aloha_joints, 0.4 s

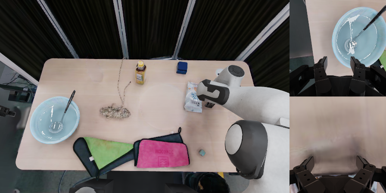R joints -15 36 1 -114 -1 149 41, 583 -391 14, -1 0 -100, -99 15 1, 85. L joints 31 6 17 -120 -12 115 10, 367 605 230, -1 -25 -97, -1 -97 25, 48. Camera 215 -20 912, 37 2 -93, 6 -100 1
[0.543, 0.113, 0.298, -2.102, -0.218, 1.999, 0.181, 0.57, -0.253, 0.622, 0.016, -1.993, -0.022, 2.608, 0.718, 1.00]

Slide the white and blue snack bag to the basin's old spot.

[0.543, 0.113, 0.298, -2.102, -0.218, 1.999, 0.181, 0.57, -0.238, 0.623, 0.005, -1.996, -0.004, 2.614, 0.711, 1.00]
